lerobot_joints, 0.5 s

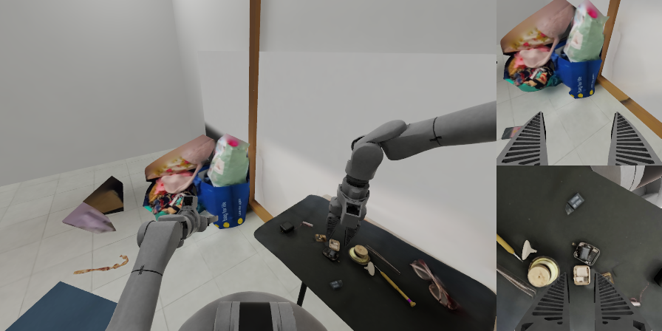R joints 40 -49 -139 -88 -6 31 51, 349 -285 41, 0 0 -100, 39 92 0, 47. L joints 66 0 -1 -101 -1 54 -1, 517 221 -32, 77 -3 -63, -1 -100 4, 119. Base. Camera -125 24 602, 87 0 -50, 0 -100 1
{"right_j1.pos": 40.0, "right_j2.pos": -48.7, "right_j3.pos": -138.9, "right_j4.pos": -88.2, "right_j5.pos": -6.1, "right_j6.pos": 31.2, "right_j7.pos": 51.4, "right_grip.pos": 39, "left_j1.pos": 66.5, "left_j2.pos": -0.5, "left_j3.pos": -0.8, "left_j4.pos": -100.9, "left_j5.pos": -1.1, "left_j6.pos": 53.7, "left_j7.pos": -1.1, "left_grip.pos": 99, "forward.pos": 0.0, "left.pos": 0.0, "turn_left.pos": 0.0}

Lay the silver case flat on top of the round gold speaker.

{"right_j1.pos": 39.4, "right_j2.pos": -48.1, "right_j3.pos": -138.6, "right_j4.pos": -86.7, "right_j5.pos": -6.9, "right_j6.pos": 33.0, "right_j7.pos": 50.6, "right_grip.pos": 41, "left_j1.pos": 66.5, "left_j2.pos": -0.5, "left_j3.pos": -0.8, "left_j4.pos": -100.9, "left_j5.pos": -1.1, "left_j6.pos": 53.7, "left_j7.pos": -1.1, "left_grip.pos": 99, "forward.pos": 0.0, "left.pos": 0.0, "turn_left.pos": 0.0}
